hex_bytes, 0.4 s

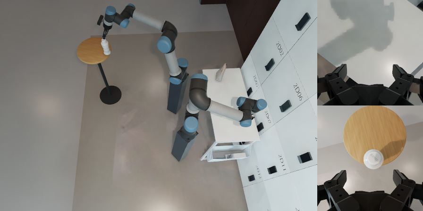R -446 1403 1417, -34 94 6, 19 0 98, 85. L 728 1627 746, -11 98 14, 62 18 -77, 85. Camera 1824, 1 89 45, 100 -2 0

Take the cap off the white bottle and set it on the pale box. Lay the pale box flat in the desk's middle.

800800800800800800000573CF178B83A8609B2002
